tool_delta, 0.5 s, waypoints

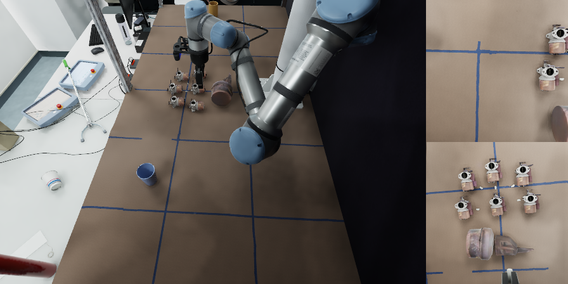R -49 518 1135, 8 100 -5, 12 4 99, 7. L -61 666 784, 0 100 0, 4 0 100, 78. Camera 1017, -1 83 56, 100 1 0

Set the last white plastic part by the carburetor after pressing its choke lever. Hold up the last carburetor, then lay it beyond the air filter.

R567481718495502438493 L500500500500500500501
